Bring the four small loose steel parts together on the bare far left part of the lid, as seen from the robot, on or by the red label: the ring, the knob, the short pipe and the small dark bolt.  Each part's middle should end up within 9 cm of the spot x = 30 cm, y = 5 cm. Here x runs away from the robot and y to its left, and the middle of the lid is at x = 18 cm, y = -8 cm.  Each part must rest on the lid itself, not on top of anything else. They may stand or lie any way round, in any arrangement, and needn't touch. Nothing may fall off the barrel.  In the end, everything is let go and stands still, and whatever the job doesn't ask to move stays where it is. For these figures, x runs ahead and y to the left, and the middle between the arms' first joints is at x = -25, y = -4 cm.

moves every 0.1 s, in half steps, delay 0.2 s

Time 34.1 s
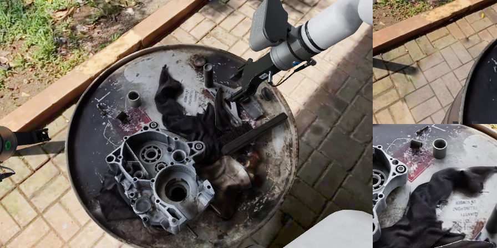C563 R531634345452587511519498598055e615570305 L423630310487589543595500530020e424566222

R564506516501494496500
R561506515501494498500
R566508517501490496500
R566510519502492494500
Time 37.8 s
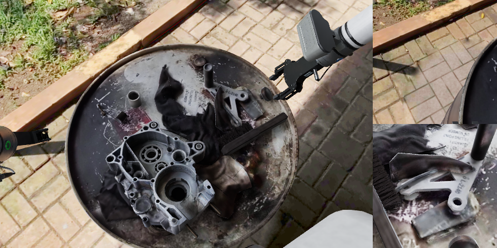C563 R559650356457590506495491599055e618573303 L423630310487589543595500530020e424566222

R492516499
R494514500
R494514500
R493514502
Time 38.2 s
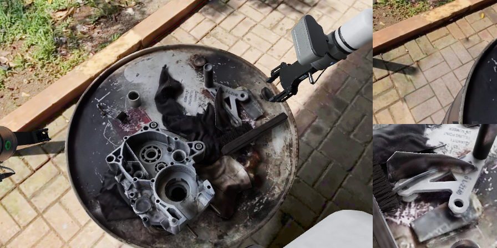C563 R558653356457590506495491599055e616575303 L423630310487589543595500530020e424566222

R493514502
R494516500
R494514500
R496512501
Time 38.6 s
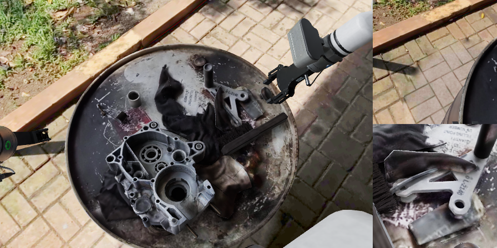C563 R556656356457590506495491599055e615576303 L423630310487589543595500530020e424566222

R496508501
R498508499
R498504499500502500473
R500504500500502500473
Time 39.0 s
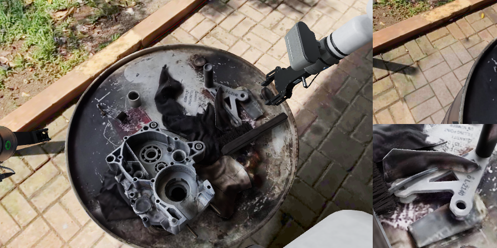C563 R556657356457590506496491600051e614577303 L423630310487589543595500530020e424566222

R500502500500500500483
R500502500500500500491
R500502500500500500491
R501504498500500500491
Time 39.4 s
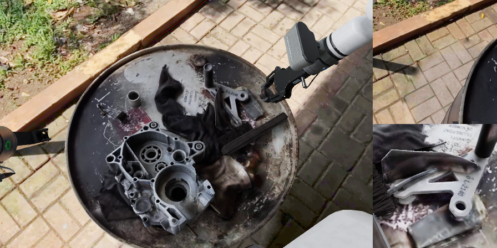C563 R556657356457590506496491600038e615576303 L423630310487589543595500530020e424566222

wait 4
R501484498
R499468497
R497426501
R494394500501504503490
R458402494505508504490
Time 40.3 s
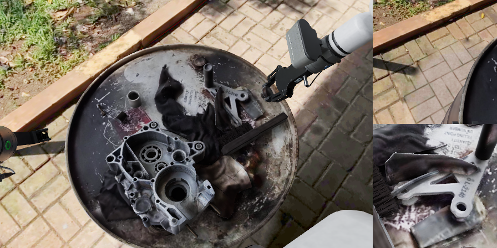C563 R556651355458590505497493600038e616574303 L423630310487589543595500530020e424566222

R427430483505508504490
R419462478505504504490
R426484483505504504490
R428496481
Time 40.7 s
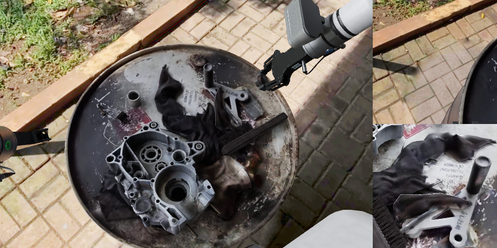C563 R542636352456589511505491599038e616569305 L423630310487589543595500530020e424566222

R449494489501500503490
R446492490503502503490
R437496487503506503490
R423494478
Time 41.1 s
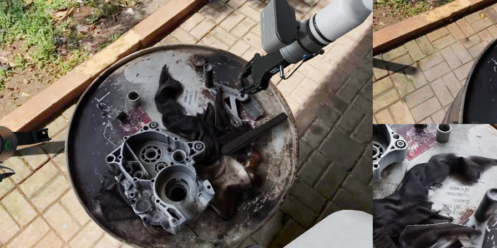C563 R531636349455588513509490599038e611570307 L423630310487589543595500530020e424566222

R448494486501500503490
R447494488503502503490e466516507
R437496487503504503490e457518508
R422496475501502504490
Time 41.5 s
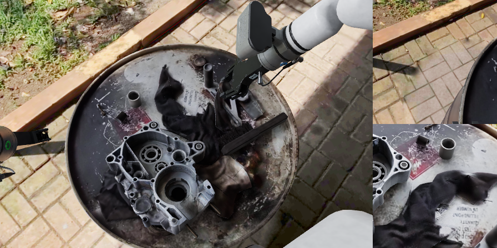C563 R522636346454588515512489599038e606572309 L423630310487589543595500530020e424566222

R448496484
R446494485503500503490
R437496487503504503490
R421494477502502505490
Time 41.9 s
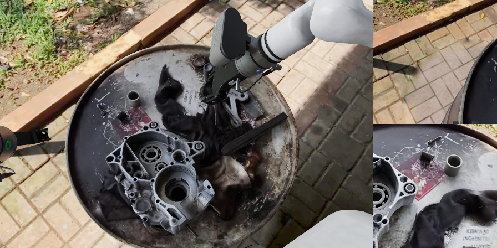C563 R510636343454587516515489598038e597574310 L423630310487589543595500530020e424566222

R446494485
R448494486501502503490
R439496487501506503490
R425494478501504504490
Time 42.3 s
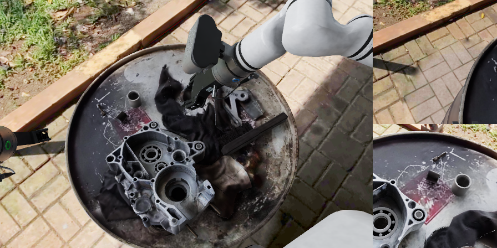C563 R499636340452586518518489598038e589575311 L423630310487589543595500530020e424566222

R448496484
R448496486503500503490
R437498487503504503490
R421494477501504504490
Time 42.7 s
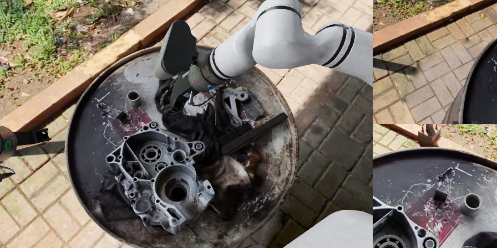C563 R487636337452585520521489597038e579576310 L423630310487589543595500530020e424566222

R451494483
R453494484501502503490e460506486
R441496486502504505490e447506482
R438496478501502504490
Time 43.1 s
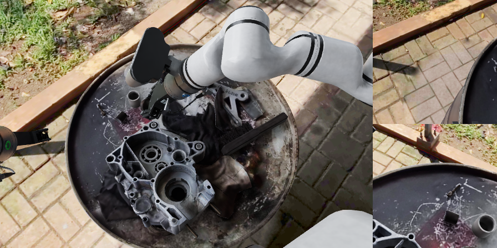C563 R476636334451584523525489596038e569576308 L423630310487589543595500530020e424566222

R439498481501504504490
R432498483501504504490
R453498484
R456500487501502503490
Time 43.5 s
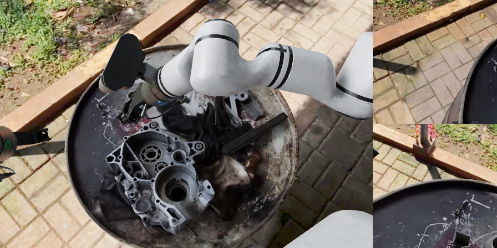C563 R462636330449583524528489596038e558576304 L423630310487589543595500530020e424566222

R448504490502508505490
R440510483502506507490
R448518484501504504490
R462526493501506504490
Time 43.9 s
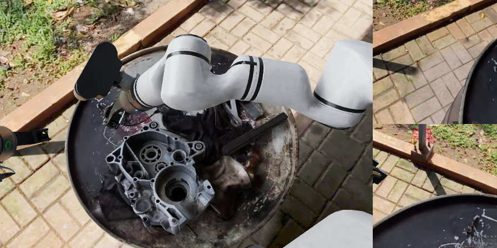C563 R454638328448581527532490594038e551576300 L423630310487589543595500530020e424566222

R470528496502508507490
R484530499502508505490
R490530499501504504490
R491526501501504504490e497502497
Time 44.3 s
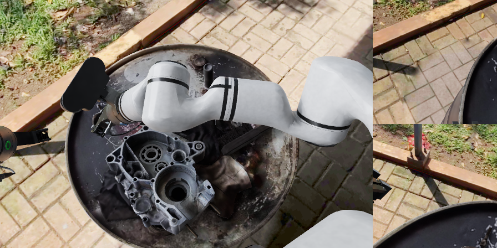C563 R448645327446579530538490592038e546577295 L423630310487589543595500530020e424566222

R494524504501506504490e496498499
R492514504
R494512504
R496514501
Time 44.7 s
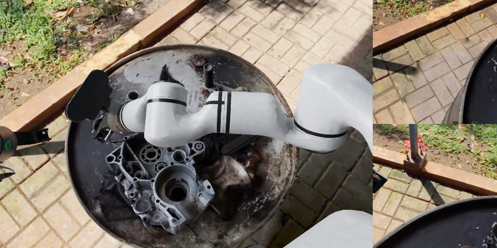C563 R447649328446578532541491591038e545578294 L423630310487589543595500530020e424566222

R496512501499502502490
R496512499
R497510501
R497512501e497492501
